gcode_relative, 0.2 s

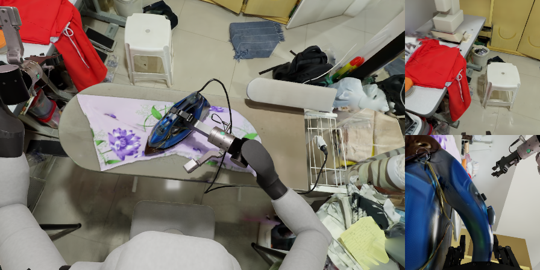R 467 47 124, 44 88 -15, -3 18 98, 40. L 595 478 158, 77 18 -62, 23 -97 0, 32. Camera 150 20 863, 33 -8 -94, 9 -99 12

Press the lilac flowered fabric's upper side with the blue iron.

T1 G91 G1 X0.2 Y0.5 Z-8.1 A0.0 B0.0 C-0.1 S0.0
T2 G91 G1 X0.0 Y0.0 Z0.0 A0.0 B0.0 C0.0 S32.0
